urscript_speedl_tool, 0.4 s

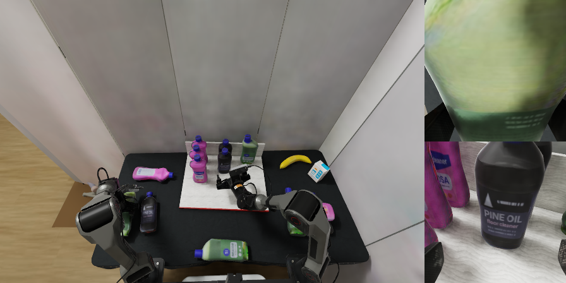R 65 857 516, -26 45 85, 95 -4 32, 99. L -426 910 332, -7 98 -17, 99 9 9, 78. Camera 975, -1 76 65, 100 2 0

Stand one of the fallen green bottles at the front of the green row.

speedl(in_tool([0.012, -0.028, -0.141, 0.81, 0.27, -0.65]), a=5) # right
rq_move(0) # right
speedl(in_tool([0.122, 0.040, -0.082, 0.49, 0.72, 0.63]), a=5) # left
rq_move(159) # left
